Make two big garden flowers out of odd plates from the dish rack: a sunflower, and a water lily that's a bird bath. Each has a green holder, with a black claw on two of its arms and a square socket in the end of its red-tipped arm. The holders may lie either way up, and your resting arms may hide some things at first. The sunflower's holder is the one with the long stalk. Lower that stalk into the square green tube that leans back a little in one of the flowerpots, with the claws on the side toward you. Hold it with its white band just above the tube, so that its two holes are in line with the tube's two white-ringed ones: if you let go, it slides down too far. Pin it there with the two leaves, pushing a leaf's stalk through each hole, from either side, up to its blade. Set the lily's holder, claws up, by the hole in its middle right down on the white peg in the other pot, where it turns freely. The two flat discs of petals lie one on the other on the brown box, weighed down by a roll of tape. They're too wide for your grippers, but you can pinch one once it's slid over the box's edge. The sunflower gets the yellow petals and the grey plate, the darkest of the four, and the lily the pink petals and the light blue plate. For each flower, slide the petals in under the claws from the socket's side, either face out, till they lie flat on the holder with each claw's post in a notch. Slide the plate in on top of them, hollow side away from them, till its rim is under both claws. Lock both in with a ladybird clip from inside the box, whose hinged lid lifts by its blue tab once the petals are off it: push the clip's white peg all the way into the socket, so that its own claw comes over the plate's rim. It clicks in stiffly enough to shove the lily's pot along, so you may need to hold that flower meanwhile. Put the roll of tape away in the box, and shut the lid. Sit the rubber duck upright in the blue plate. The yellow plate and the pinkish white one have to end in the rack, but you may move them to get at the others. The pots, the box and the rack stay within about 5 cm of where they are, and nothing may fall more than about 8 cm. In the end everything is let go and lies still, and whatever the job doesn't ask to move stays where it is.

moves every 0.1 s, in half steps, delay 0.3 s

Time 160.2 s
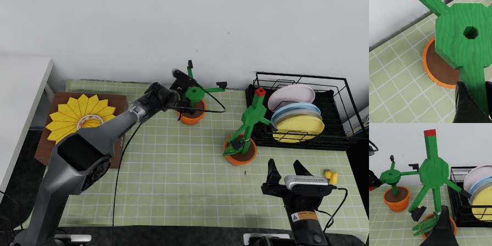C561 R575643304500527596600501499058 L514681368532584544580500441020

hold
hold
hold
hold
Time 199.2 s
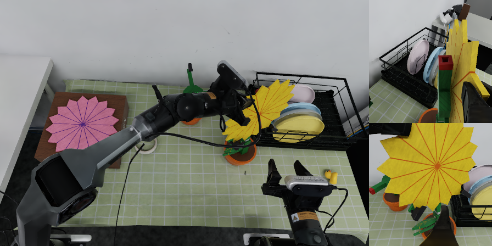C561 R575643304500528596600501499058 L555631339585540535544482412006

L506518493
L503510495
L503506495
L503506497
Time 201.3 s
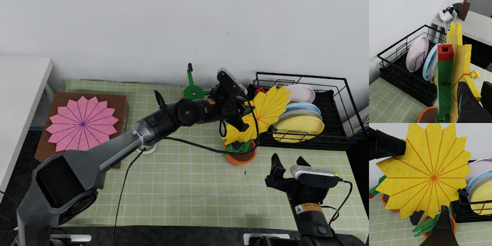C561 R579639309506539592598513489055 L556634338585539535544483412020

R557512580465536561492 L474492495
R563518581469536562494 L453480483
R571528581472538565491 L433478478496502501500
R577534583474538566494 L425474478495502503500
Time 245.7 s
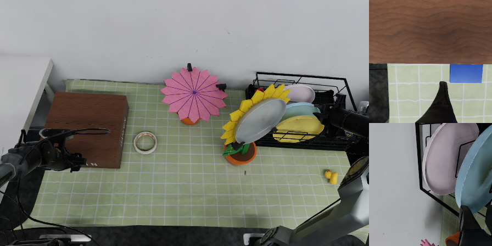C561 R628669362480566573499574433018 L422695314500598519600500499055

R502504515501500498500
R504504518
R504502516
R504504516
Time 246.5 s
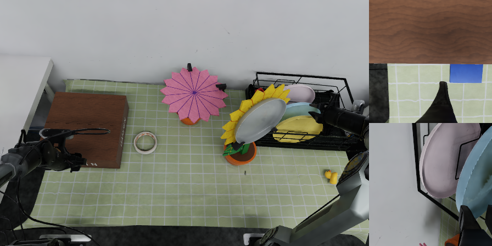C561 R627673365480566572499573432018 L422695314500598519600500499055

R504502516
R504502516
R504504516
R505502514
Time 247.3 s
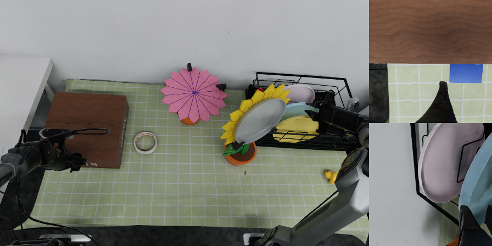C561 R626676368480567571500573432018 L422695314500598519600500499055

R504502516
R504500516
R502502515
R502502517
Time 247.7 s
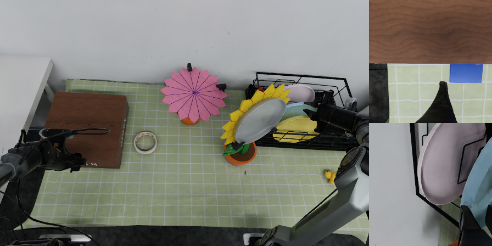C561 R626677370480567571499573431018 L422695314500598519600500499055

R505500514
R505498512
R506494508
R507492506
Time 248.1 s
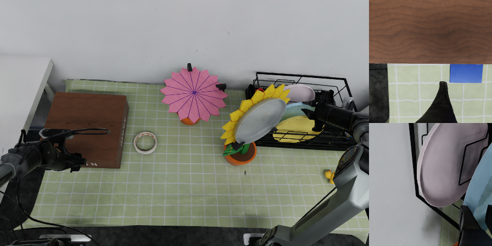C561 R625679371480567571499573431018 L422695314500598519600500499055

R505492505
R505492505
R505494505
R503496503
hold
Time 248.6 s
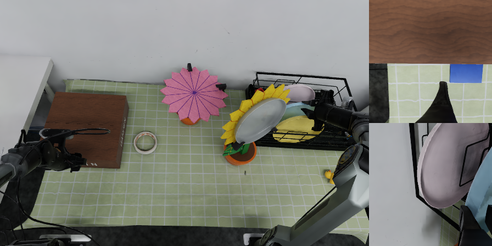C561 R625678372480567572499573432018 L422695314500598519600500499055

hold
hold
R500502500499500502495
R500502500499500502495
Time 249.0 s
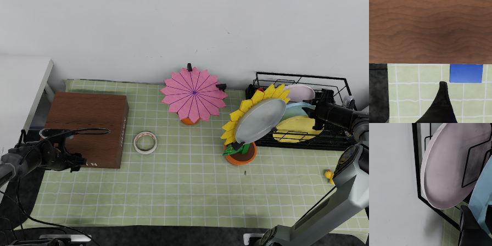C561 R626678372481567572499573432018 L422695314500598519600500499055

R500500500499500502494
R500500500499500502495
R500498500500500500495
R500500500500498500495
R502498501500498500495
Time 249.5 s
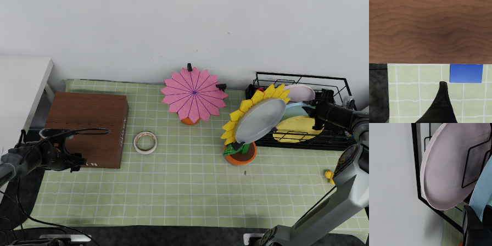C561 R626678373481566572498573432009 L422695314500598519600500499055

R500498500500498500495
R500500500500500500495
R500500500500500500507
hold
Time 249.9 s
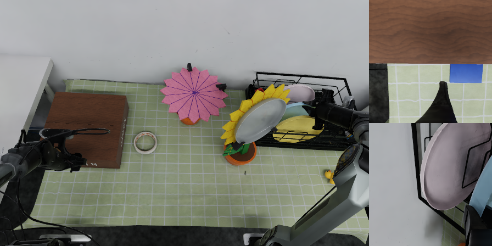C561 R626678373480566572498573432007 L422695314500598519600500499055

R500488500
R502478501502500499500
R500464500511500499500
R499450502519500499500
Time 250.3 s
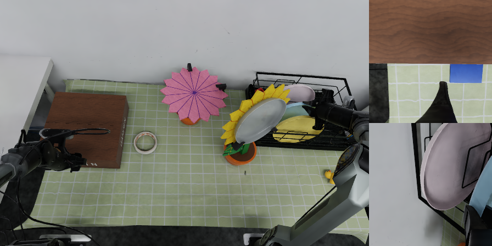C561 R626678373480567572499573432007 L422695314500598519600500499055

R499434502530500498500
R499424502538498498500
R497412503547498496500
R495402503552498498500
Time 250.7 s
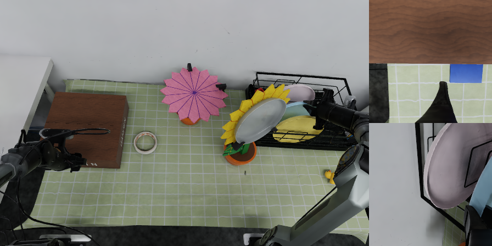C561 R626675373481562576498577436007 L422695314500598519600500499055

R495392503540498498500
R495384505530498498507
R500500500500500500500
R500500500500500500500
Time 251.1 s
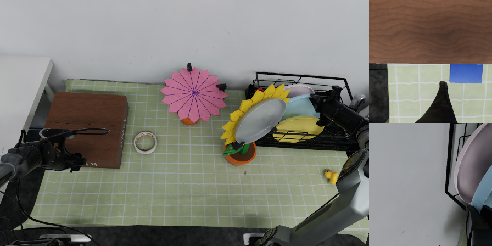C561 R627663374481543588499590456005 L422695314500598519600500499055

R499506498
R497496497
R497494497
R497494497
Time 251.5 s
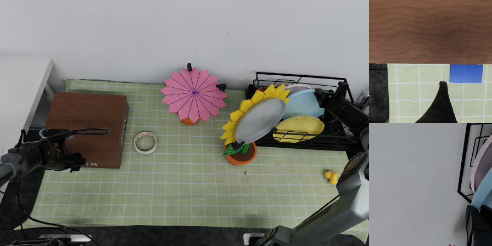C561 R627660375482541589498591458004 L422695314500598519600500499055

R495454503
R494416507
R491386512
R484370514503496495500
R450380516504484486500
R422392514504472478500
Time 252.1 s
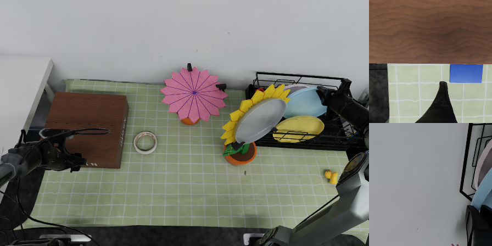C561 R628652376483542589497590457004 L422695314500598519600500499055

R391408512504462468500
R373416509505456460500
R367426503506454456500
R365432501508452455500
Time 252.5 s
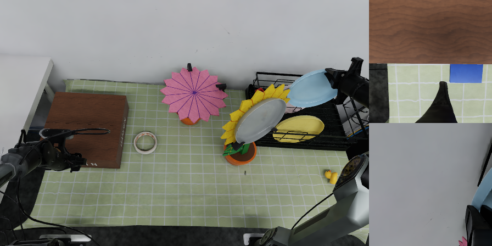C561 R620634379477542588511591459004 L422695314500598519600500499055

R363440494508452455500
R364448490509452453500
R363456484511450451500
R365462480511450451500
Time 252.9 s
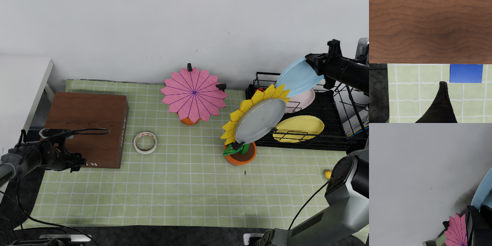C561 R596625380463547580542585469004 L422695314500598519600500499055

R364474474512448449500
R365482470512446447500
R369492465513444445500
R373500464515442444500
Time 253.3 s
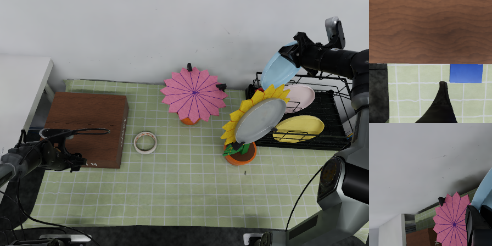C561 R573620378454555569568572488004 L422695314500598519600500499055

R382512460516442442500
R391522460516440440500
R399534460517438438500
R407542460517436436500
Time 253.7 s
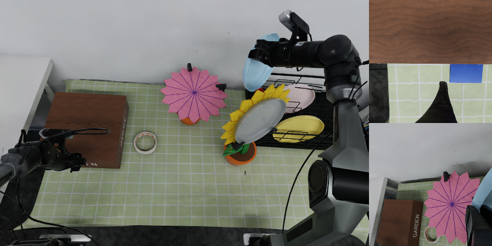C561 R551622372450567555585550517004 L422695314500598519600500499055

R424554467517438438500
R437564473514442440500
R449572476514442440500
R457580476513440437500
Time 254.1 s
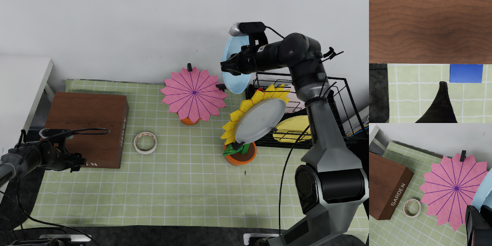C561 R533630364456579542583519552004 L422695314500598519600500499055

R467586477511438435500
R475588479511438435500
R484586481509438436500
R490582485508440440500
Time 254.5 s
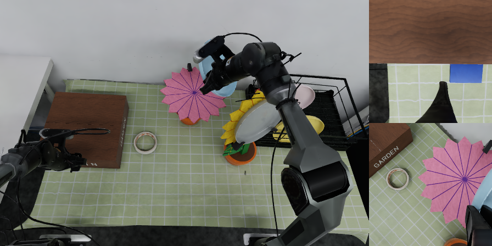C561 R524642359471589534562491578004 L422695314500598519600500499055

R495578488507438442500
R499576489507438442500
R502570492508440446500
R501562496507442450500
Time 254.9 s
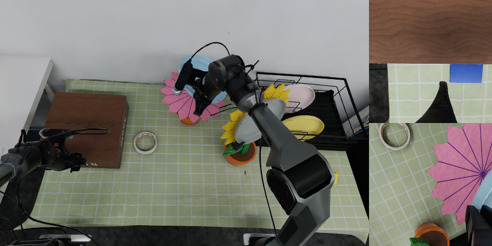C561 R522657354491596528525475594004 L422695314500598519600500499055

R501556504506456462500
R503554511507468475500
R503542513506482487500
R503528513506488491500
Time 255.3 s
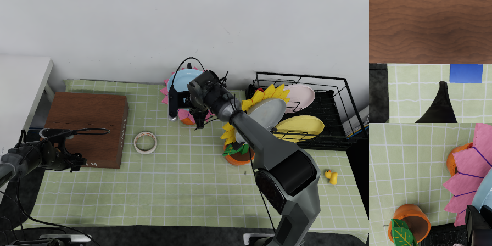C561 R522668351509596528487473595004 L422695314500598519600500499055

R501512511505492495500
R499502510505494497500
R498500508
R498500506
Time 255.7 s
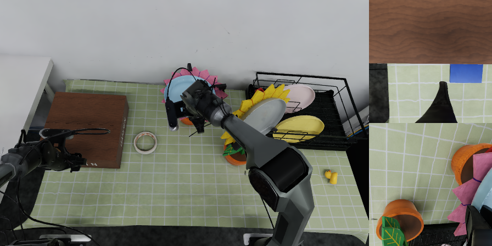C561 R523674352512595529478474594004 L422695314500598519600500499055

R498498508
R498498508
R498498506
hold
hold
